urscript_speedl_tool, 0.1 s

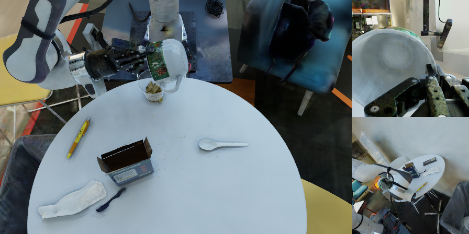R -64 516 453, 95 -29 5, -29 -96 -2, 6. Camera 725, 0 89 45, 100 0 0

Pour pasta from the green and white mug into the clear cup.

speedl(in_tool([0.000, 0.000, 0.000, 0.00, 0.00, 0.00]), a=5)
rq_move(255)
